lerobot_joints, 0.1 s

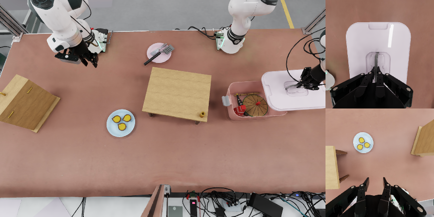R joints 55 -30 -26 -138 -13 109 47, 365 -353 338, 0 0 -100, -18 -98 0, 49. L joints 1 -4 25 -129 3 125 -69, 451 757 242, -3 1 -100, 100 5 -3, 11. Camera 869 35 1046, -34 -2 -94, 0 100 -2
{"right_j1.pos": 54.5, "right_j2.pos": -30.3, "right_j3.pos": -25.5, "right_j4.pos": -137.7, "right_j5.pos": -13.2, "right_j6.pos": 109.3, "right_j7.pos": 47.1, "right_grip.pos": 55, "left_j1.pos": 1.2, "left_j2.pos": -3.8, "left_j3.pos": 24.7, "left_j4.pos": -129.2, "left_j5.pos": 3.3, "left_j6.pos": 124.7, "left_j7.pos": -69.3, "left_grip.pos": 12}

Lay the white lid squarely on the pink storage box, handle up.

{"right_j1.pos": 54.5, "right_j2.pos": -30.3, "right_j3.pos": -25.5, "right_j4.pos": -137.7, "right_j5.pos": -13.2, "right_j6.pos": 109.3, "right_j7.pos": 47.1, "right_grip.pos": 54, "left_j1.pos": -0.6, "left_j2.pos": -8.4, "left_j3.pos": 22.0, "left_j4.pos": -133.1, "left_j5.pos": 4.1, "left_j6.pos": 125.3, "left_j7.pos": -74.0, "left_grip.pos": 0}
